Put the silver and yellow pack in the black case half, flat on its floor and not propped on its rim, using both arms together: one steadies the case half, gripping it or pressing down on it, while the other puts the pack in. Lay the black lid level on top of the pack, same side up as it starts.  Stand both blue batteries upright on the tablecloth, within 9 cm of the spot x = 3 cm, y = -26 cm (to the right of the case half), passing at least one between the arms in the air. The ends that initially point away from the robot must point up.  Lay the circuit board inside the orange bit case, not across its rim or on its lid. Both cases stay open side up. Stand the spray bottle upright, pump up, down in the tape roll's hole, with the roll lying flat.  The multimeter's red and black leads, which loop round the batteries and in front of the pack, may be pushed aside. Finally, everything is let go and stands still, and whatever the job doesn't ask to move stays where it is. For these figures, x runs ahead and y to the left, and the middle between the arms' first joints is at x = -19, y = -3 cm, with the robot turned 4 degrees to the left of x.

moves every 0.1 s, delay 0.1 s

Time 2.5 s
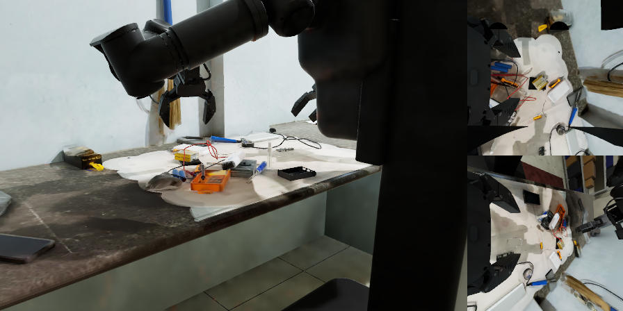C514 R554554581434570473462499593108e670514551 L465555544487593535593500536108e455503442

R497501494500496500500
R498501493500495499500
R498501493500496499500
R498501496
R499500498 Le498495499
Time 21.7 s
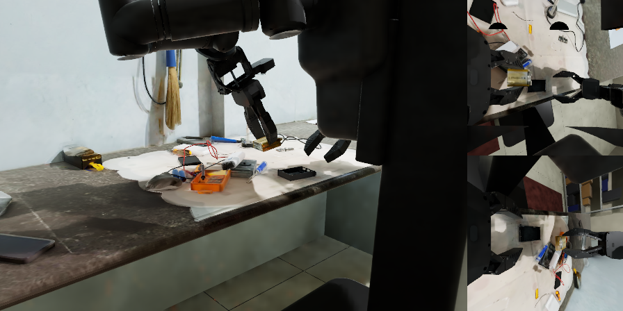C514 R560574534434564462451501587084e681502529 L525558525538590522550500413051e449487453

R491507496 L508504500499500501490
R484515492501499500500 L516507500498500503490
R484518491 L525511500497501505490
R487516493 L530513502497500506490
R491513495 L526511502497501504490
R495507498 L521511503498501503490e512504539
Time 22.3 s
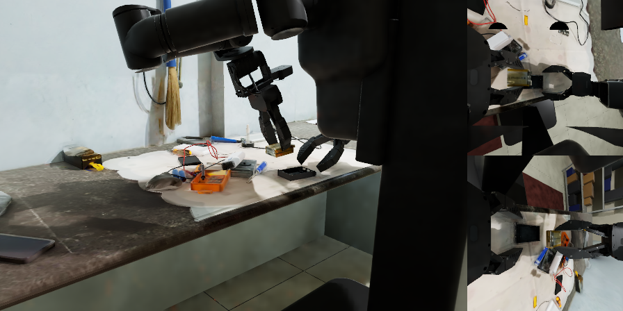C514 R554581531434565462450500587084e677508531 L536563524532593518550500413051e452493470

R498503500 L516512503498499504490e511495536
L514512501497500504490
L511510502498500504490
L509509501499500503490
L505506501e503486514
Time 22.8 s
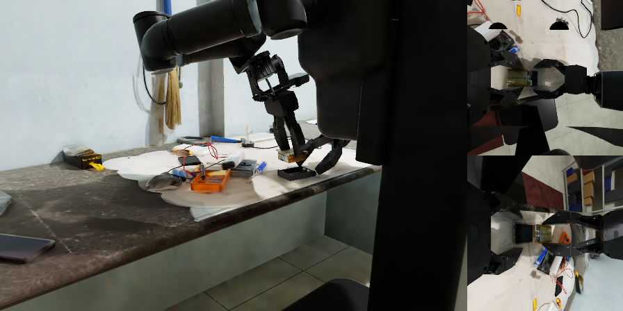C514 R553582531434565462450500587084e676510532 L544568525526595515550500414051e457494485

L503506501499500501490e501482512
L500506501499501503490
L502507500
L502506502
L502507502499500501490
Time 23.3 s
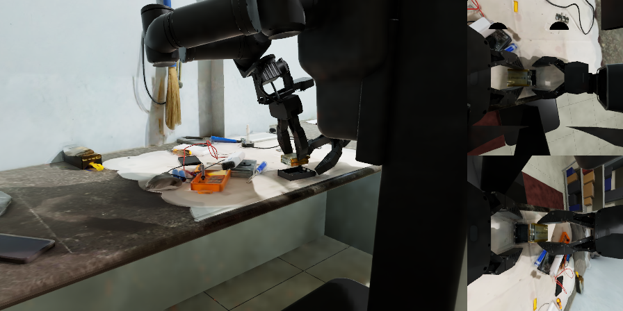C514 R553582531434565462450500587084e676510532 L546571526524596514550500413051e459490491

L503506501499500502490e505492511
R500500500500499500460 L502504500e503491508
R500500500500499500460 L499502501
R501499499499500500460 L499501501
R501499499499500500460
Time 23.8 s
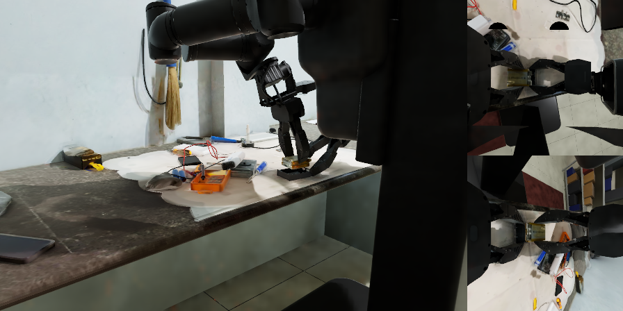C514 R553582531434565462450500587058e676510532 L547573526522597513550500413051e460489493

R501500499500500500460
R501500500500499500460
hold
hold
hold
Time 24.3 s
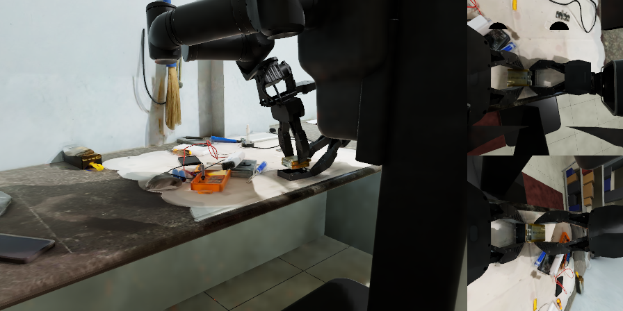C514 R553582531434564461450500586058e676510532 L547573526522597513550500413051e460489493

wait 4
L500503499
L500506499
L501507499
L500506499
L500505499
L500505499
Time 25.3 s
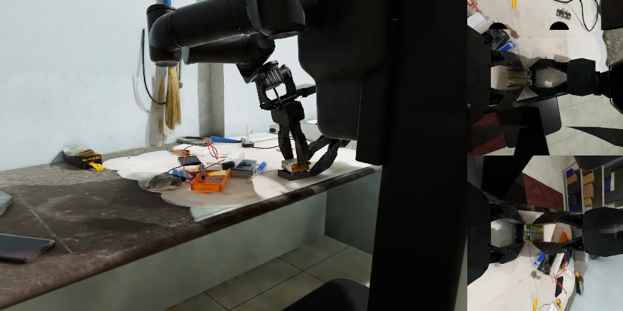C514 R553582531434564461449500586058e676510532 L547575526522597513550501413051e460490493

L500505499
L500504499e499497500
L500504500e499496500
L499504500
L499504500
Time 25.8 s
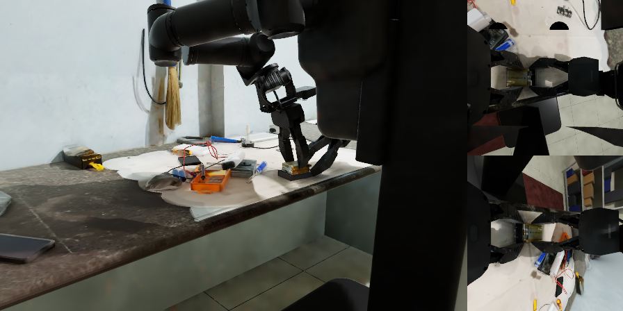C514 R553582531434565461449500586058e676510532 L547577526523597513550500413051e460490493

L499503500
hold
hold
hold
L500503500
L500506500
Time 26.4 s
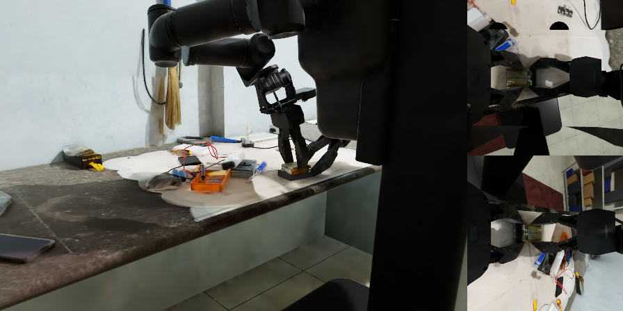C514 R553582531434565461449500586058e676510532 L547578526522597513550500413051e461491493

L500507499
L501505499
L500504499
L500503500500499499529
L500502500499499499529
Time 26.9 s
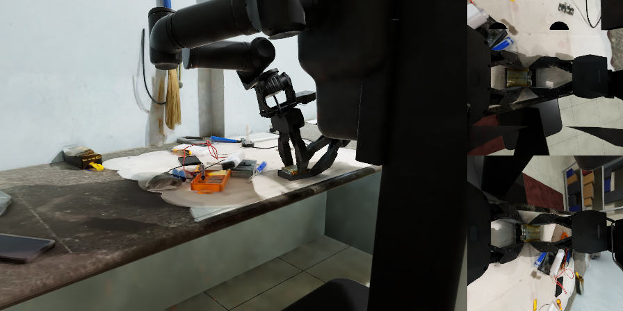C514 R553582531434565461449500586058e676510532 L547580526522597513550501413052e461492493

L500501499499500500525
L499500500500500501511
hold
hold
hold
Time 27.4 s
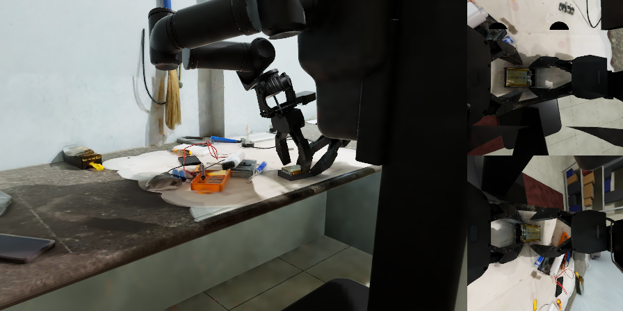C514 R553582531434565461449500586058e676510532 L547580526523597513550500414078e461492493

hold
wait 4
R499500500500500500527 L500488500
R499500500500500500527 L500476500
R500500500500500500523 L497468505501494500500
R501500499500500500510 L493465506501488500500
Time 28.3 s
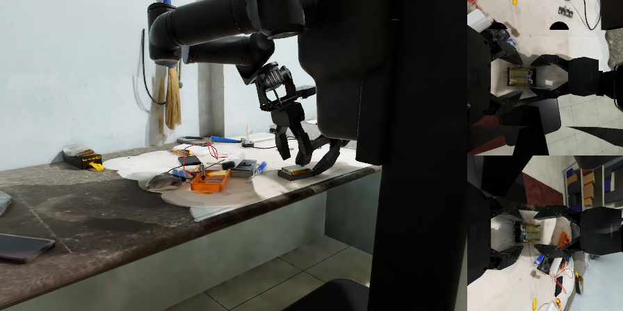C514 R553582531434564461449500586077e676510532 L547574525522597512552499415078e460489493

L492471507501488499500
R506493502 L483482512501488500500
R510486506 L473490515501486500500
R511487505 L474493516501487500500e489498479
R509490515501501498473 L473496516500488500500
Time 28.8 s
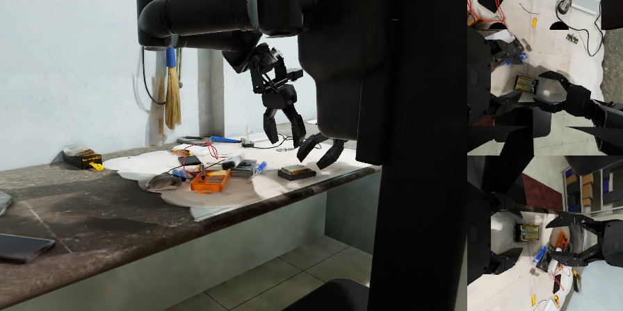C514 R555578532433564462450499586083e678507532 L538564530519597518570500428078e455482487

R508490526501501497473 L471499516500488500500
R507489533502501497479 L466500518500486500500
R504493523502501498491 L479500511500491500500
R500498524502501497500 L480499512501492500500
R498501531501501496500 L475499514501489499500
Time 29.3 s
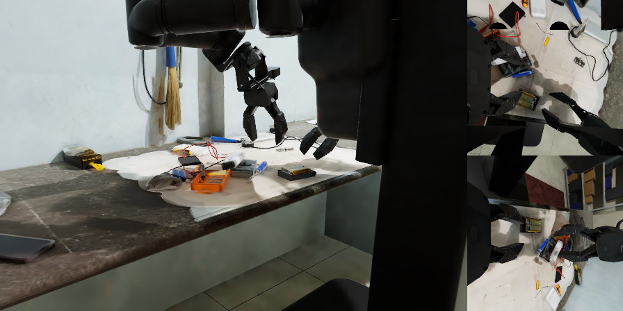C514 R557573543435567464451500587057e678506534 L525563537515597521582500442078e452481479

R495500540503502496500 L467500518500486500500
R497501529503502497500 L478500512500491500500
R497500527502501498500 L478500513500491500500e498504491
R498501532501501496500 L473500515500489499500e498505490
R497501541503502496500 L467500517500487500500
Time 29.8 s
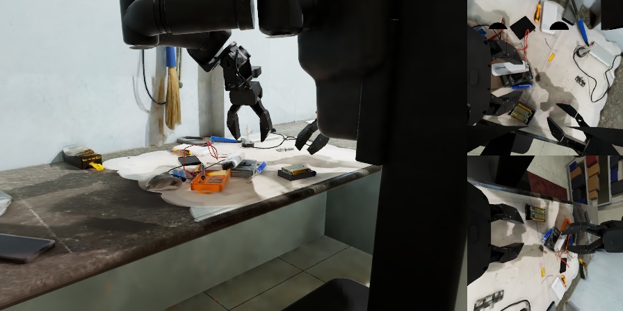C514 R556573557438571466453501588056e675510542 L513563544511597523591500458078e450481474

R497500529503501498500 L478500511500491500500
R498501528502501497500 L478500512501491500500
R498501533501502496500 L473500515500489500500
R496500539502502496500 L467500517500487500500
R497501526502501497500 L477500512501491500500
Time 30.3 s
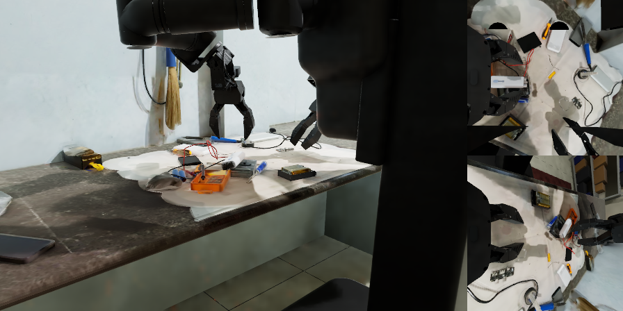C514 R554573574441575471456501590056e669513553 L499563550506597525597500476078e450481471

R497501527502501497500 L477501511500491500500
R498502531501501496500 L472500514500489500500
R497500539502502496500 L467500517500487500500
R497500527502502497500 L478500512500491500500e501505500
R497501527502501497500 L477501512500491500500e501506501
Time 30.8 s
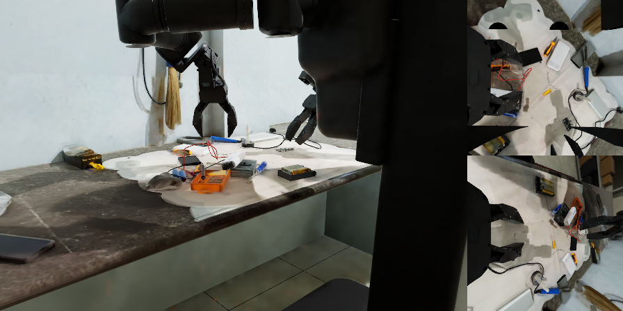C514 R552572589445579474458500591056e664513564 L486563557502597525600500494078e449480471

R498502531501501496500 L475501514500489499500
R498500539502502495500 L467501517500486500500
R498500525502502497500 L479500512501491500500
R498500517 L481504510501492500500
R500502514500501498500 L481507510500491500500
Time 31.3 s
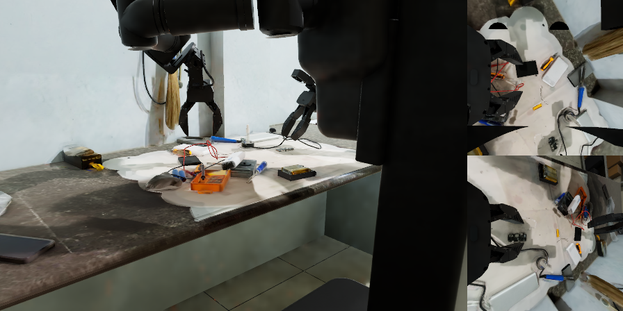C514 R550572602448582478460499592056e658513572 L474563563498597526599500511078e450482472

R500502515 L480508510499491500500
R501501512501501498500 L485507508500493500500
R501502509 L488505506500494500500
R502502505 L493507503500495500500
R502502502 L496508502500496500500
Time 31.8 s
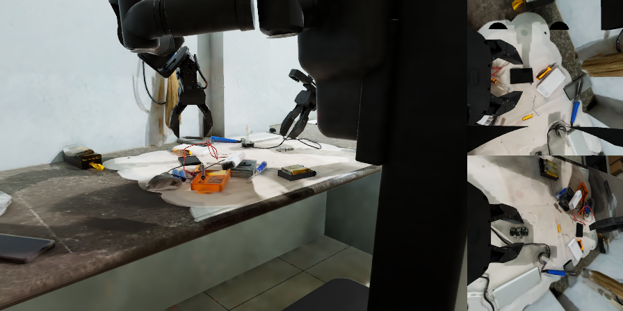C514 R549572607449583479461500592056e656513574 L466566567494597525597500524078e451483474

R502502501 L497509501
R502502501 L497508501500498500500
R502502501 L497507502500497500500
R502502500 L497507501500497500500
R502502500 L497507501500497500500
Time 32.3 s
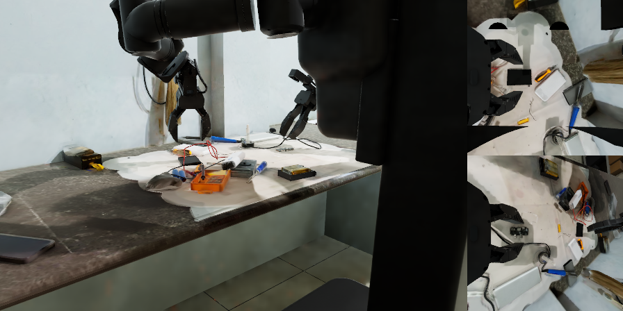C514 R549572608449583479461500592056e655513575 L464569568493597525596500528078e451484474

R502501500 L498505500
R502501500 L499502500
R502501500
R502501500 Le501505500
R502501500 Le501505500
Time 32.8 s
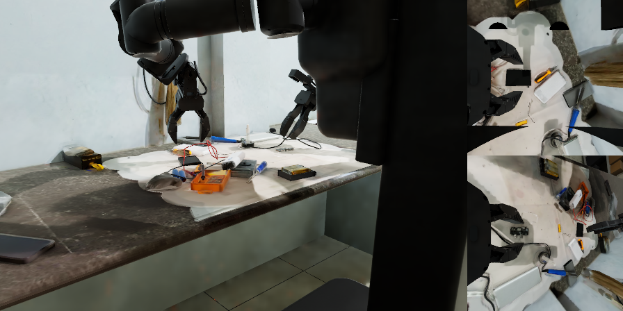C514 R549573608449583479461500592056e655512575 L464570568492597525595500530078e451485475

hold
hold
hold
R493510498 L501510496
R487519495 L502517493
R489516494 L503514493
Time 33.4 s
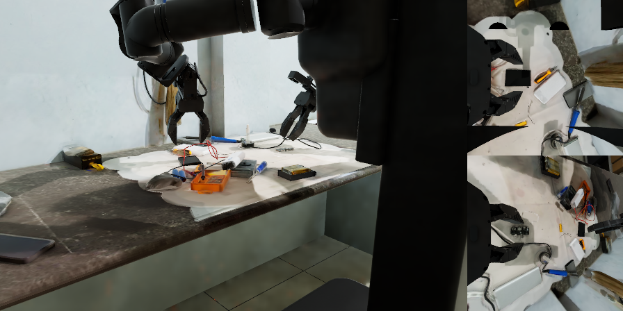C514 R549575608450584479461500592056e655513575 L464573568492597525595500530078e451487474

R493513497 L502513495
R496513500 L501515498
R497514498 L502517496
R497512498 L501513497
R497508499 L500508499
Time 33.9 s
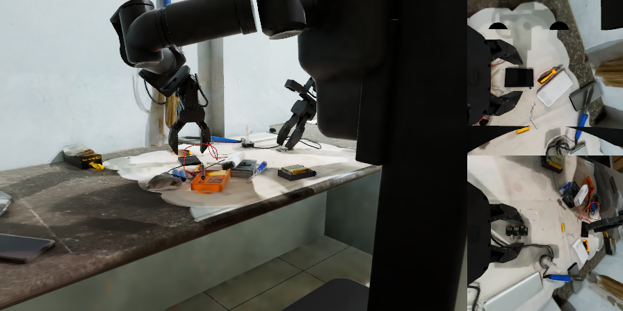C514 R546582606450584479461500592056e652516574 L464580566492597525595500530078e452490473

R498503499 L500507500
R498501500 L501507500
R498501499 L501508499
L501507500
L501507500
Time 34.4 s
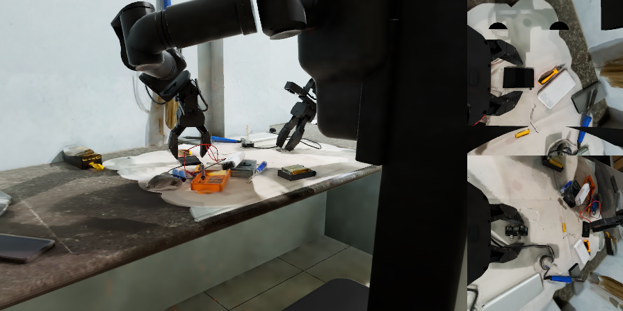C514 R546583606450584479461500592056e652517574 L464583566492597525595500530078e452492473

L501507500
R498501499500501500494 L500505499500501499494
R499501499500501500494 L500502500500501499494
R500501499500500500488 L500500499500500500488
R500501500500500500488 L500500500500500500488
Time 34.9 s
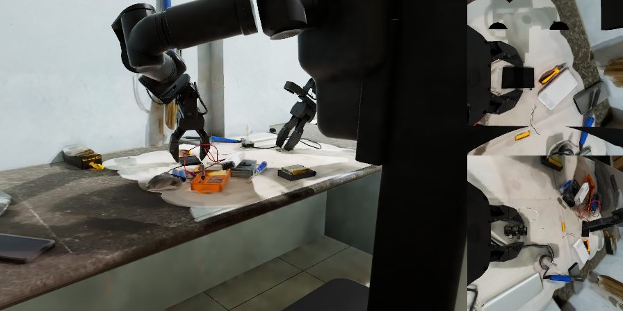C514 R545583606449584479462500592052e652517573 L464585566493597525596500530073e452493473

R501501500500500500488 L501500500500500500488
R501502500500501499488 L500500500500500500488
R502503500500501499488 L501500500500500500488
R502503500500500499488 L501500500500500500488
R501502500500500500494 L501500500500500500494
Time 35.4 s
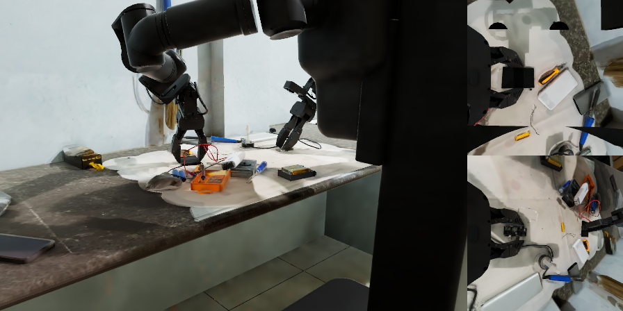C514 R545583606449584479462499592042e652517573 L464585566493597525596500530060e452493473

R502503500500500500494 L501500500500500500494
R502503500500500499494 L501500500500500500494
R502503500499501499504 L501500500500500500504
R502503500
R502503500
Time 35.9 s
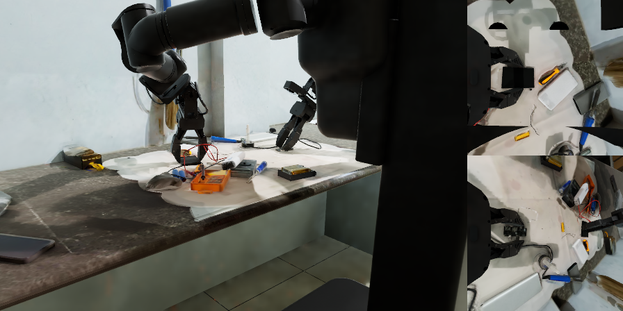C514 R545583606449584479461499592042e652517574 L464585566492597525595500530061e452492473

R502503500
R502503500
R502503500
R502503500
R502503500
R502503500
R502503500
R502503500
R502503500
R502493500500497499500 L500489499
R502484499500493499500 L500477499
R502474490500488500500 L497459501501502500500
R503469480500484501500 L496447502501503500500
R504475473501484501500 L500453501501507501500
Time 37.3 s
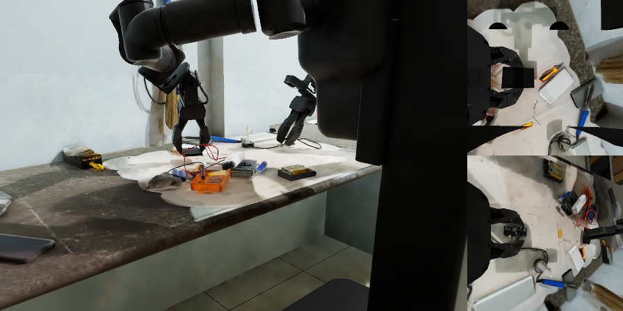C514 R546576602453584472450501587042e652514576 L466574565494597524596499528061e451488472

R505482471501486500500 L506467498501512501500
R505488469500488499500 L509477495500512501500e499494498
R505489470500489500500 L516485492501512501500e499501496
R506489467500487500500 L527493488501513500500
R506489471500488500500 L528498485500512500500
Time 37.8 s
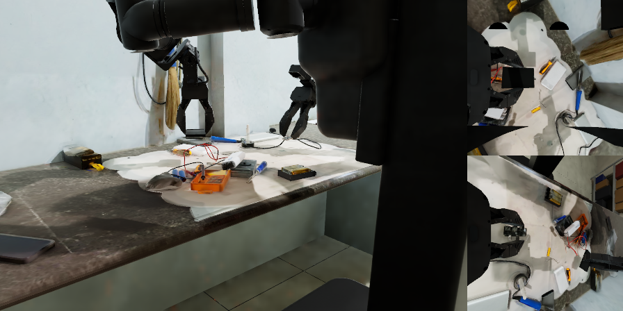C514 R548568587460584463431499572042e655508578 L472561563498597526600500507061e450483472

R503491479500492500500 L527499486500512500500
R503494484499494499500 L529500484500513500500
R503495485499494499500 L531500484500513500500
R501497492500497500500 L530500484500512500500
R501499497 L531500484501512500500
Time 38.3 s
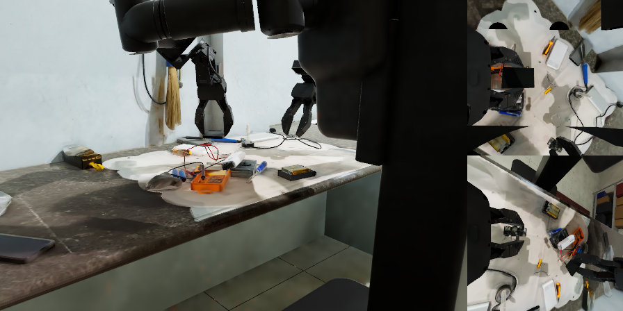C514 R550564578466584458422500563042e656507579 L488561555505597525599499485061e450484470

L531501484501513500500
L531501484500513500500
L531500485500513500500
L532500485500513500500
L531500484500513501500
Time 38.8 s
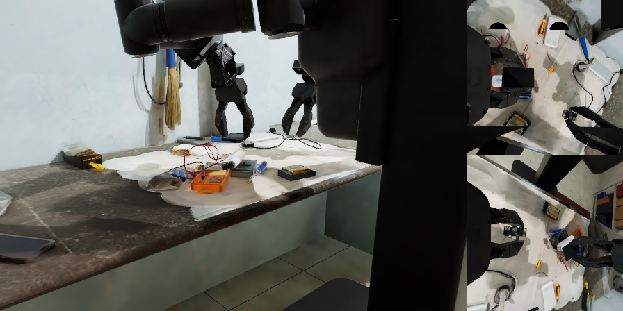C514 R550564577466584458422500563042e657506579 L505561547511597524593499463061e450486472

L532501484500513501500
L532501484500513500500
L531501484500513500500
L532501484500513500500
L531502485500513500500
